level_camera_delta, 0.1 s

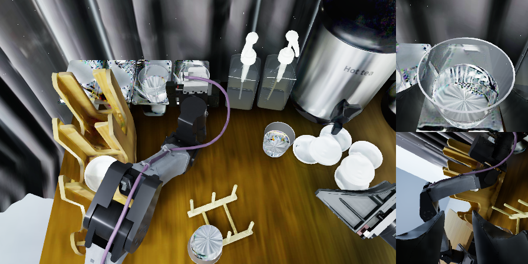R 223 513 180, -68 -9 72, 31 86 40, 34. L -16 680 563, -4 -2 100, 100 0 4, 87. Camera 812, 0 86 51, 100 0 0

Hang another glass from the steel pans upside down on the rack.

R500500500500500500499 L504503501499503500501
